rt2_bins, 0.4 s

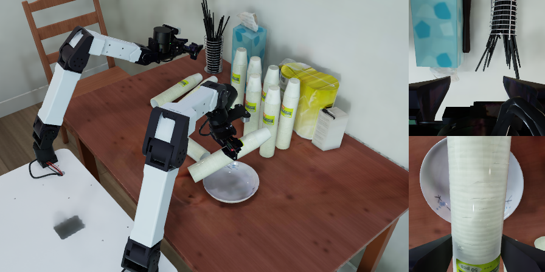R 415 -164 135, 26 -16 -95, 28 96 -9, 46. L 638 311 238, 97 17 -16, -17 98 -3, 77. Camera -237 -854 988, 48 60 -64, 78 -62 0

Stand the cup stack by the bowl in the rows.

0 137 153 146 105 83 154 175 128 128 128 128 128 128 29
